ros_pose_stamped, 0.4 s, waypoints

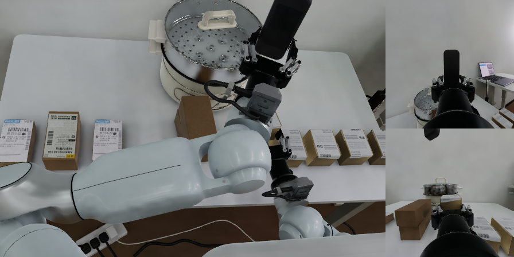R 514 -165 132, 99 10 -7, 10 -99 0, 66. L 519 -97 439, 90 -43 0, -43 -90 0, 62. Camera 8 202 915, 52 -19 -83, -11 -98 16
right_pose: {position: {x: 0.5139, y: -0.1646, z: 0.1323}, orientation: {x: -0.730, y: -0.039, z: -0.682, w: 0.034}}
right_gripper: {position: 0.0663}
left_pose: {position: {x: 0.5194, y: -0.0970, z: 0.4388}, orientation: {x: 0.689, y: -0.155, z: 0.691, w: 0.154}}
left_gripper: {position: 0.0620}

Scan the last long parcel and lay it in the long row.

right_pose: {position: {x: 0.4873, y: -0.1678, z: 0.0648}, orientation: {x: -0.737, y: 0.001, z: -0.676, w: -0.001}}
right_gripper: {position: 0.0262}
left_gripper: {position: 0.0213}
